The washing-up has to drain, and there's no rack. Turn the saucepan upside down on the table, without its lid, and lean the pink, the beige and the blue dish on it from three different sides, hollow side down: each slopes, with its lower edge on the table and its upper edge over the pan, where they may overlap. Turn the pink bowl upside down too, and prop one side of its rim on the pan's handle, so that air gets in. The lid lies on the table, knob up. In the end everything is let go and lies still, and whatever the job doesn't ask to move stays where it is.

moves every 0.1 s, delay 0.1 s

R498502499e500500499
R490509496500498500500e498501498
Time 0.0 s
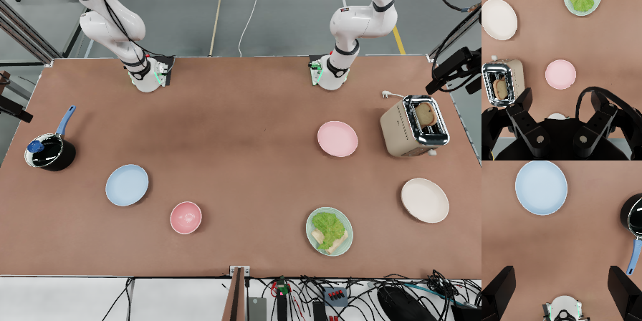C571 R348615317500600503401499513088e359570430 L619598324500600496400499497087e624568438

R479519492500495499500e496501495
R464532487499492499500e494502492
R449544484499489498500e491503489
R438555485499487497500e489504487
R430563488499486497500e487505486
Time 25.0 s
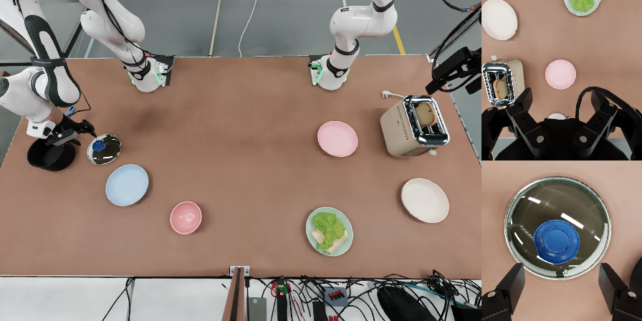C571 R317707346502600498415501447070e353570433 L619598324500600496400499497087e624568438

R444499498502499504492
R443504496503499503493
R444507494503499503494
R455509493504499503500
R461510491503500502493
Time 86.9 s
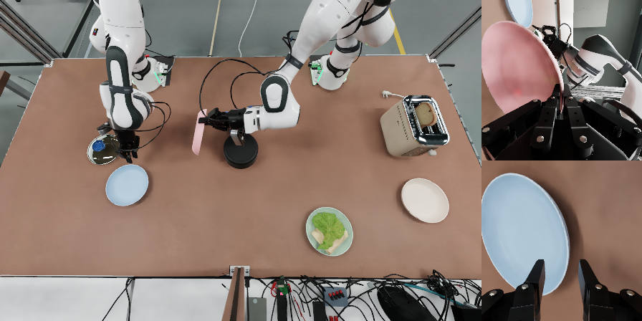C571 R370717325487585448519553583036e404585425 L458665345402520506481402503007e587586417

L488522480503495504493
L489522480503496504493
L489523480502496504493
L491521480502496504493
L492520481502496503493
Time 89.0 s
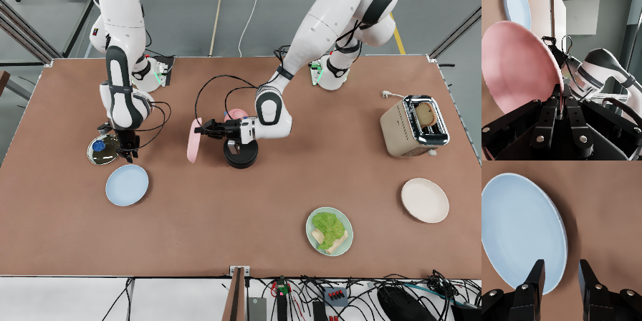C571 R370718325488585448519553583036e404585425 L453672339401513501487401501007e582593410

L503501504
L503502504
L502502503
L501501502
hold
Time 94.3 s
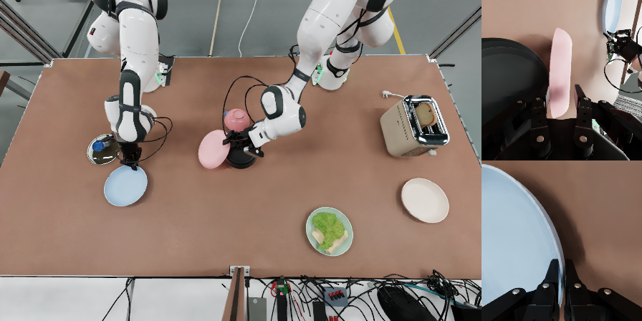C571 R368730317488585449520553583008e413598416 L482702338424565501435424502040e583589415

L504498503
hold
L500503499
L498503499
L497503499
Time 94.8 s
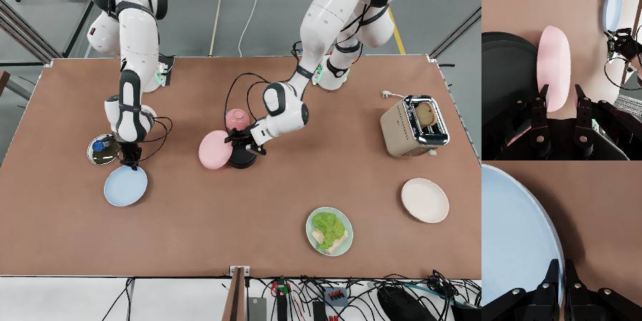C571 R368730317488585449520553583008e413597416 L484701340425566501434425501040e584587417

L497502498
L498502498
L498502497
L499502497
L498502497
L498502498
L498502498
L498502498
L498502498
L498501498
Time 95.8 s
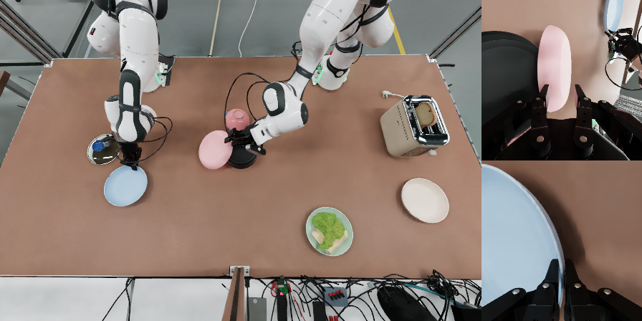C571 R368730317488585449520553583008e413597416 L484701340425566501434425501040e584587417

L497500498
L498499498
L498499498
hold
hold
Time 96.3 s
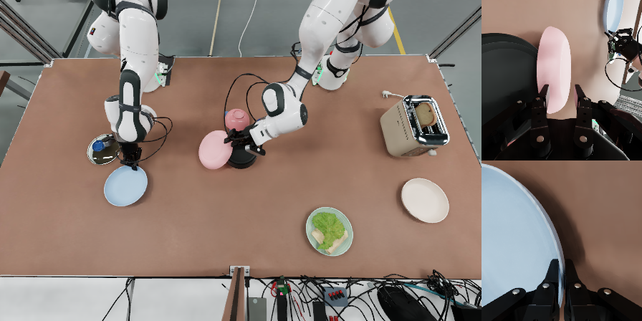C571 R368730317488585449520553583008e413597416 L483701339425566501434425501040e584588417

hold
hold
R501476500 L507477500
R502451500 L512454500
R515433501498500494493 L525436500498500499500
R531424503497501486493 L537424503496500498500
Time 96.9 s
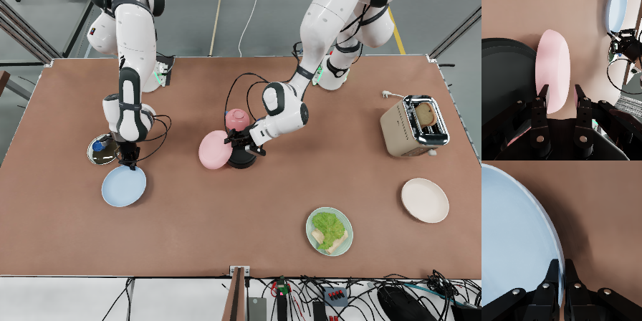C571 R368724316486585449517553583008e409593417 L484697337426567500433426502040e585586418

R542435507497500481493 L548438508494500496500
R546447510497500479493 L555458514492500494500
R544457509497500480493 L558475517491500492500
R532471507498500486493 L548488518493500493500
R532477507499501487493 L547493517493500493500
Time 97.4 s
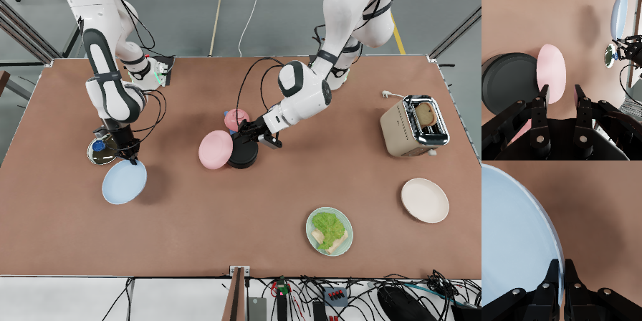C571 R383703316505584445526552582008e384575426 L497679333430571493428431509040e597576426

R534480506500501488493 L549495514492500492500
R539478505500501486493 L554496512490500490500
R534481505500501488493 L546495513492500492500
R535480505500500487493 L546494514493500493500
R537478505501499486493 L548495513492500492500
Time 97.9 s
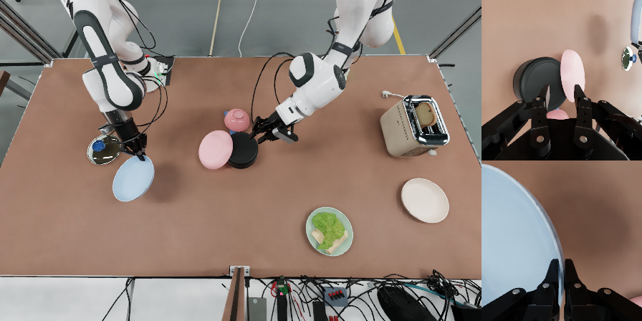C571 R395696318518581445532548582008e374571431 L512678332439578484421441515040e604572432

R543476506501499484493 L553497512491500491500
R536480506501500487493 L546497513493500493500
R539480508501499487493 L547497514494500493500
R541480508502498486493 L549498512494500492500
R546479509503498485493 L554499510493499491500
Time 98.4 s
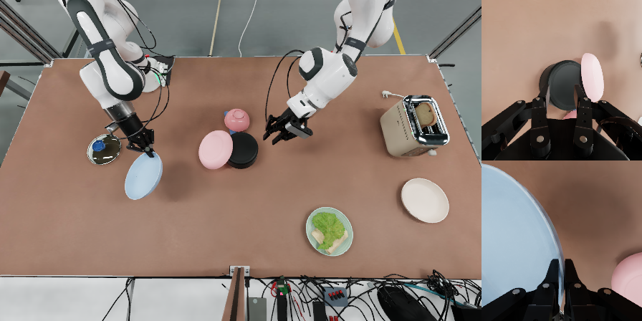C571 R408689320533578446537542583008e368569434 L527678331448582475415452521040e610570436

R538482508503499488493 L547499511494500493500
R539482509503499488493 L548500512494500493500
R541483510504498488493 L550500511494500492500
R546481511505497486493 L554501510494499491500
R538484509504498489493 L546500511496499493500
